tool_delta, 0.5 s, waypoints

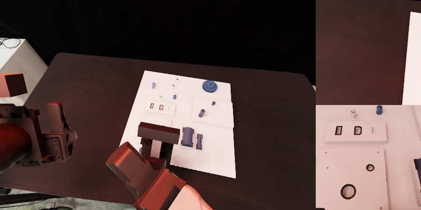R 5 491 130, 15 63 76, 98 0 -20, 28. L -213 315 112, -1 67 74, 100 0 2, 73. Camera 528, 1 85 53, 100 -1 0

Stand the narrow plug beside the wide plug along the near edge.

R563510456507504505500 L517523523497503502455
